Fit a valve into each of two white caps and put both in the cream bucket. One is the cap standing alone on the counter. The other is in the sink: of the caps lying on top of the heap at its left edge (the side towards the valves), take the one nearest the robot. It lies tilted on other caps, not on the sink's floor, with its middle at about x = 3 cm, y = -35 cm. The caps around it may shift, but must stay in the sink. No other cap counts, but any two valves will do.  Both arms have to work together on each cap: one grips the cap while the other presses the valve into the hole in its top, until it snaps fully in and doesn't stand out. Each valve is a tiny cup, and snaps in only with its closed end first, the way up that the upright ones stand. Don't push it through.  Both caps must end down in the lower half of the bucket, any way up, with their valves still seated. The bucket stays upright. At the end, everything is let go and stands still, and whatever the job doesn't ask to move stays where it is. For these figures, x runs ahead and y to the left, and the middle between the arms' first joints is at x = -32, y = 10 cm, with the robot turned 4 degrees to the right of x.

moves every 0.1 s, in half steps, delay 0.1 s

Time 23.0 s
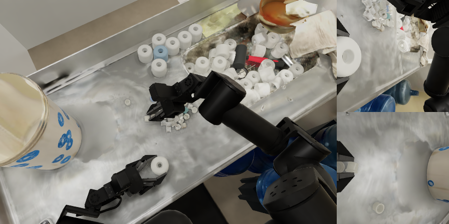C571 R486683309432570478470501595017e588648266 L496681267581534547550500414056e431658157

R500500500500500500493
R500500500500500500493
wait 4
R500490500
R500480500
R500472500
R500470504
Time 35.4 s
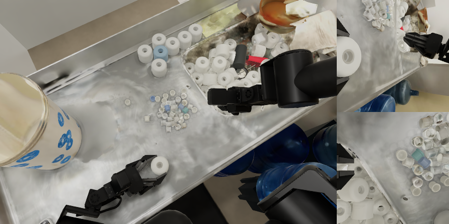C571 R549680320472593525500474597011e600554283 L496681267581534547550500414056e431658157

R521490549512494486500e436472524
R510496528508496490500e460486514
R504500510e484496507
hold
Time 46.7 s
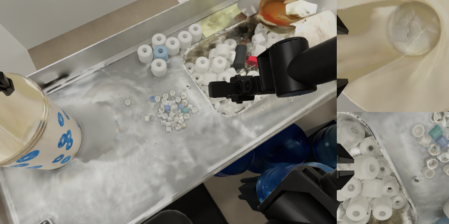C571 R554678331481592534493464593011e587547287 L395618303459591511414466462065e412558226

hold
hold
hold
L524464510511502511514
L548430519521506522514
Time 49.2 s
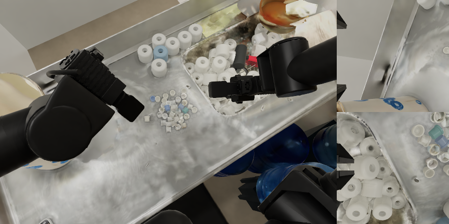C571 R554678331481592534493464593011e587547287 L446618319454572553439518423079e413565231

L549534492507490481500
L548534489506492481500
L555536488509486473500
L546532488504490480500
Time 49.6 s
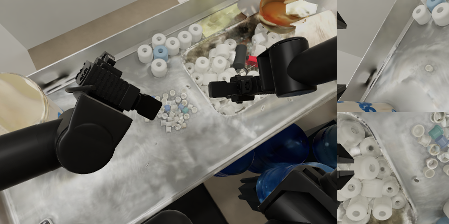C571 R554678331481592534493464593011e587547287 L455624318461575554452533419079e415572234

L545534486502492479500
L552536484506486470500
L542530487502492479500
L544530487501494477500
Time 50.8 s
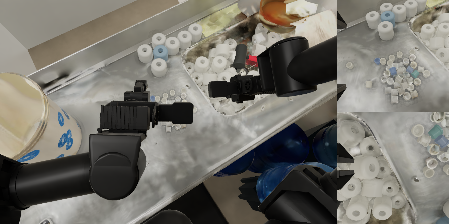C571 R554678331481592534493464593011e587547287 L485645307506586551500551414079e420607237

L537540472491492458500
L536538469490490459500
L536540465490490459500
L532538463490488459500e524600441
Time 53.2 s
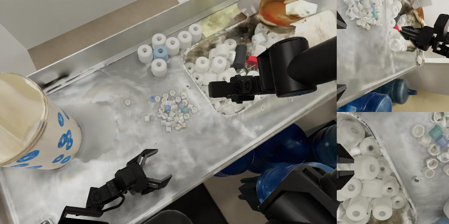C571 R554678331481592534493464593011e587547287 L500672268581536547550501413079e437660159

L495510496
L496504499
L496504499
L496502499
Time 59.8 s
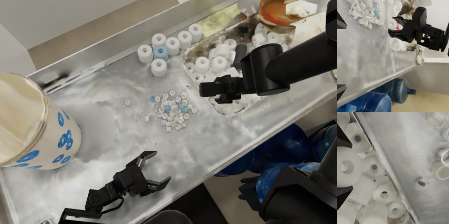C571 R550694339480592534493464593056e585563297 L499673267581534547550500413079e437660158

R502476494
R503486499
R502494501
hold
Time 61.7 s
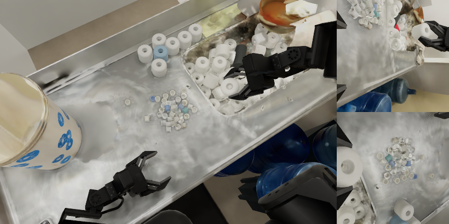C571 R549656324441581502484485598056e601545276 L499673267581534547550500413079e437660158

hold
hold
hold
R495508491499498502490e506506502
R480530468493496506490e519526506
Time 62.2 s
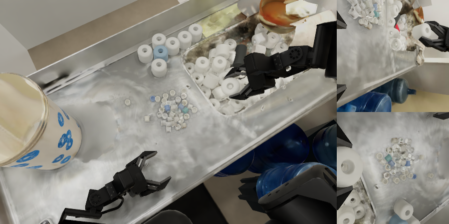C571 R549656323441580502484485598056e602547276 L499673267581534547550500413079e437660158

R461556437487494512490e535554510
R436572407480492518490e547580512
R414574386478490521490e552602510
R396564372479488526490e549618507
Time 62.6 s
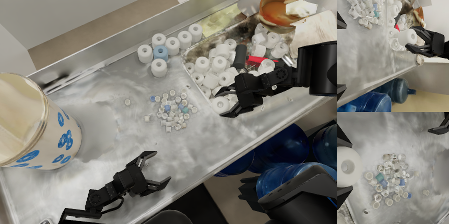C571 R541668309435575491480494598056e608559277 L499673267581534547550500413079e437660158

R381546368481486531490e542626504
R377528373483486532490e531630497
R382508386488488530490e520622493
R395492406491490527490e511604489
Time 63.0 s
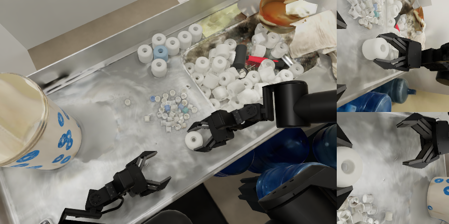C571 R518678283423559475470501596056e616583278 L499673267581534547550500413079e437660158

R418484430495492522490e502580490
R447486459498496514490e498548495
R478492485500500506490e499520497
R494498498
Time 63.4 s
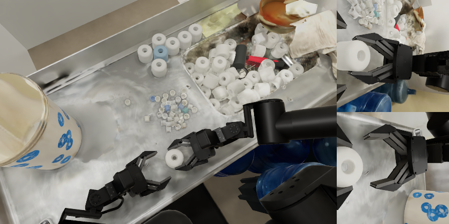C571 R504676271418548470466501594056e617597276 L499673267581534547550500413079e437660158

hold
hold
hold
R498504499
R496508499
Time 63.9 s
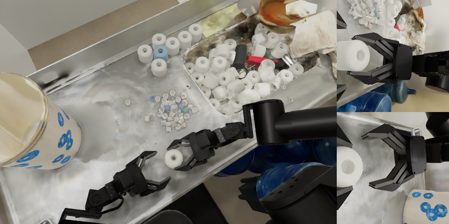C571 R504676270417547470466500594056e617598276 L499673267581534547550500413079e437660158

R496510499
R498510499
R500508500
R500508500
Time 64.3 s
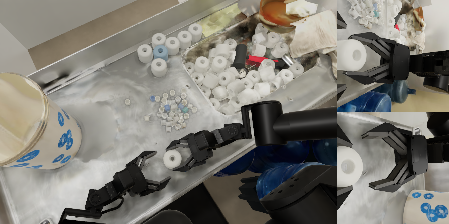C571 R503677270417547470466500594056e617600276 L499673267581534547550500413079e437660158

R500510500
R498508499
R501508498
R501508498
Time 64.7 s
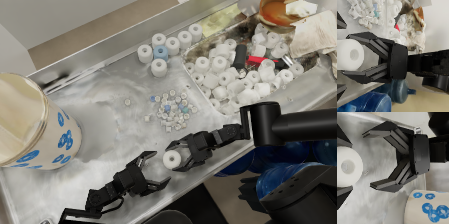C571 R502678270417547470466500594056e616601276 L499673267581534547550500413079e437660158

R501508498
R499508497
R501508498
R501508498
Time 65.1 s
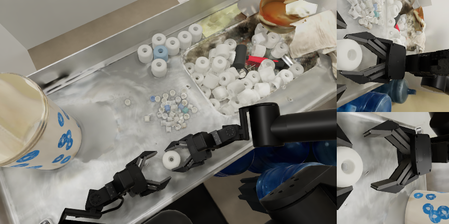C571 R502679270417547470466500594057e616602276 L499673267581534547550500413079e437660158

R500508500
R500508500
R501508498
R501506498
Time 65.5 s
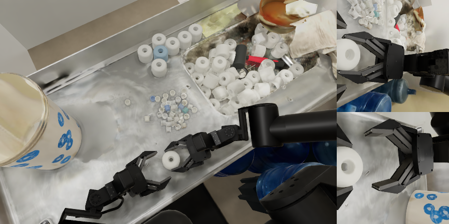C571 R502680270417547470466500594057e616604275 L499673267581534547550500413079e437660158

hold
hold
hold
R502502501500500500516
R502500501500500500516
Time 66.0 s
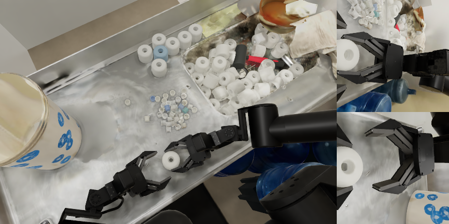C571 R502680270417547470466500594057e616604275 L499673267581534547550500413079e437660158

R503490499500500500513
R504480500
R506476502
R505474504
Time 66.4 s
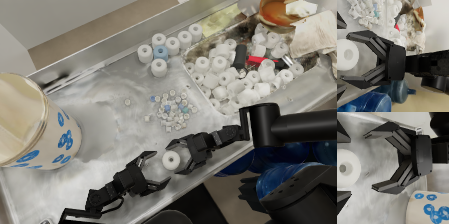C571 R503679269417548470466501594071e616601276 L499673267581534547550500413079e437660158

R502472505
R502472505
R501472507
R501472507
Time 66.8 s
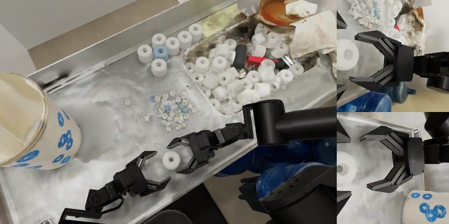C571 R504675270417548470466501594071e617597276 L499673267581534547550500413079e437660158

R499472508
R498474510
R496474511
R493474512
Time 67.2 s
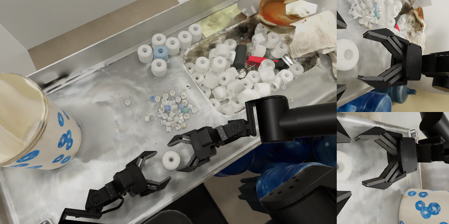C571 R504669271417548470467501594071e617592277 L499673267581534547550500413079e437660158

R490476513
R490476513
R494484509
R498492506
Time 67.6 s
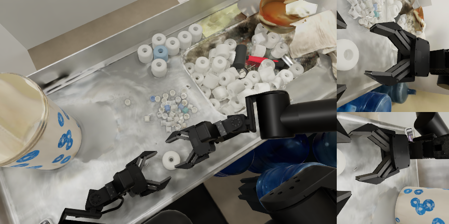C571 R503666273417547470467501594071e617590277 L499673267581534547550500413079e437660158

R499496502
R499496502
R499496502
R499496502
R499498502
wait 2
R494498509500502500500e500504500
R484496528498512499500e500508500
R474496554496526499500e500514500
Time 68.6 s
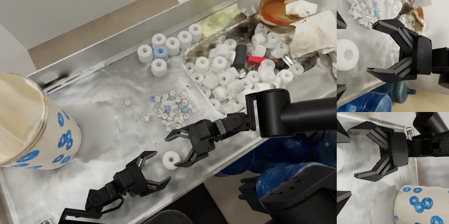C571 R502665275417548472469501595071e617590277 L499673267581534547550500413079e437660158

R466496575496538499500e497520501
R463494586494544498500e496526505
R464494589491546494500e493530508
R467498586490548492500e487534512
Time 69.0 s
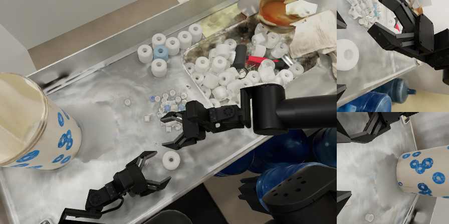C571 R495664292413549496498505600071e616594278 L499673267581534547550500413079e437660158

R469496576489546489500e483534517
R476498555486538486500e478530523
R477496536488530482500e472524527
R481496516491524479500e468520530
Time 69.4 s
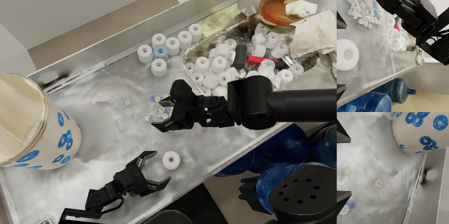C571 R491666306422560518532513594071e612600281 L499673267581534547550500413079e437660158

R484490498492514477500e466516531
R489488485493506475500e466510531
R492484482498502478500e467504530
R498484478499498480500e470500527
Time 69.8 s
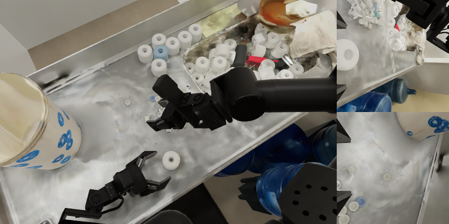C571 R490665306435573522544513589071e607603286 L499673267581534547550500413079e437660158

R501486477500494483500e474498522
R500488483503494488500e480496518
R500492489501496492500e487498510
R500498494e493500506
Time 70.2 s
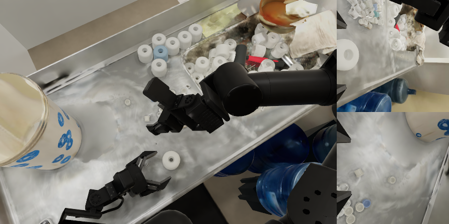C571 R491662302445581521544507590071e602602291 L499673267581534547550500413079e437660158

hold
hold
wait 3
R496502500497502501500e497502501
R487502506493508501500e489506506
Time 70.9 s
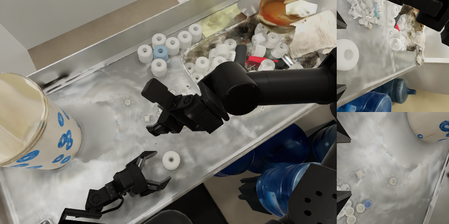C571 R490662301446581520543507590071e600602292 L499673267581534547550500413079e437660158

R474502511486518503500e478510513
R465506518480526503500e467512519
R461512523474534500500e458514524
R458518528472540495500e448514528
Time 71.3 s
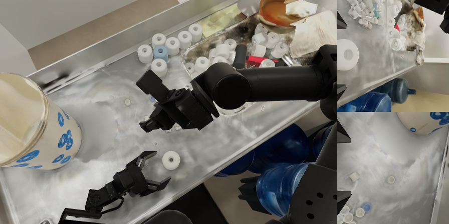C571 R486663303447583518554516583071e597604294 L499673267581534547550500413079e437660158

R462526530468542489500e439512529
R469532529466544482500e434510530
R478536528468546477500e430506528
R485538520468544472500e431500526
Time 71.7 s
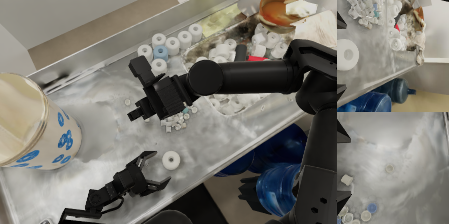C571 R480669309460591513578527556071e585607300 L499673267581534547550500413079e437660158

R497538514470542467500e433496522
R503532510473538465500e437494518
R506524502476530469500e443492514
R508516501483524472500e453492509
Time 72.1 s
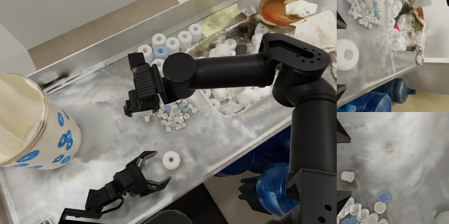C571 R479677311488599497597513520071e570606304 L499673267581534547550500413079e437660158

R509510499487518478500e465492507
R503506499492512488500e479494504
R501502503498506495500e493498501
hold
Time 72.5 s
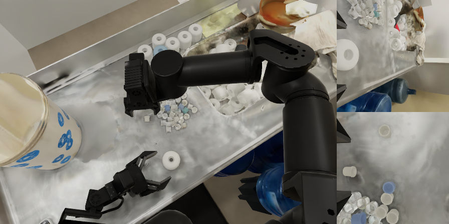C571 R481679310500599490600501508071e564605306 L499673267581534547550500413079e437660158

hold
hold
hold
R502506501500500500461 L505508504
R504510501500500500461 L510514508
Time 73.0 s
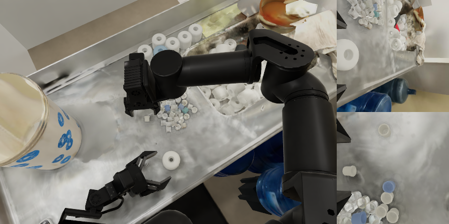C571 R481679311501599490600500508066e564605306 L499673267581534547550500413079e438660158

R504510501500500500472 L509510506
R504510500500500500491 L509506506
R506512500 L510508508
R506514500 L510510508
